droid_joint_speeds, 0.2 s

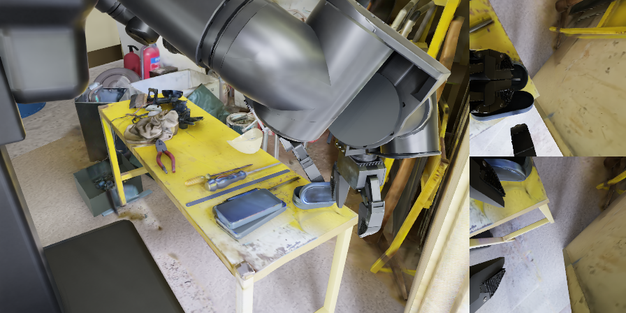R joints -44 -51 57 -74 -134 46 -63, 417 -327 47, 1 0 -100, -37 -93 0, 81. L joints -55 1 -80 -59 89 34 26, 465 -188 51, 32 -47 -83, -51 -82 27, 2. Camera -86 -667 535, 47 72 -51, 84 -55 0

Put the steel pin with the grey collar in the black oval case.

[0.00, 0.00, 0.00, 0.00, 0.00, 0.00, 0.00, 0.00, -0.05, 0.00, -0.09, 0.00, 0.09, -0.05, 0.01, 1.00]
